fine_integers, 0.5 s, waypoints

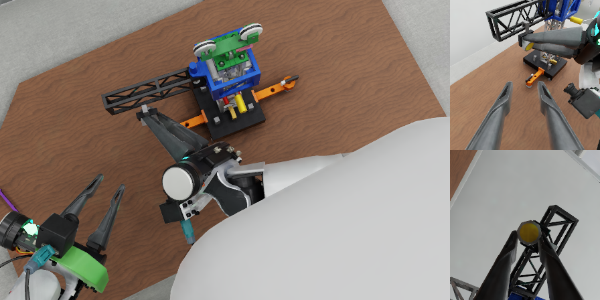R 322 57 162, 92 38 -10, -14 54 83, 21. L 270 141 183, 59 -76 -26, -79 -61 0, 26. Camera 151 45 817, 15 -8 -99, -45 -89 0
32224,5686,16206,5179,16959,10191,2092,27045,14085,18304,19242,-9425,14785,2627

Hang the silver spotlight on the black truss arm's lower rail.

32326,5155,15834,4609,17160,10247,0,27039,14095,18293,19246,-9428,14798,2600
